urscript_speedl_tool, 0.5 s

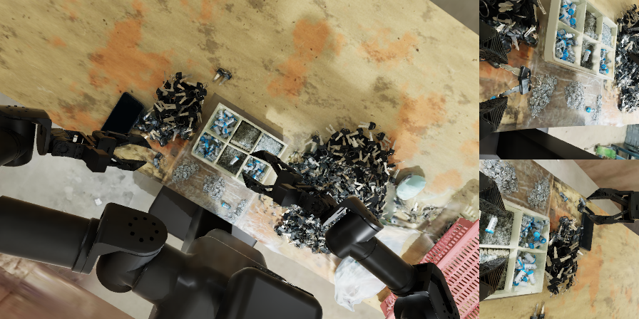R 27 953 -208, -74 60 30, 37 0 93, 55. L -274 994 -188, 68 69 -26, -37 1 -93, 44. Camera 1069, 0 98 -20, 100 0 0

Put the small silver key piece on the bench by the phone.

speedl(in_tool([0.000, 0.000, 0.000, 0.00, 0.00, 0.00]), a=5) # right
rq_move(105) # right
speedl(in_tool([-0.100, 0.046, -0.045, 0.05, -0.03, -0.06]), a=5) # left
rq_move(255) # left
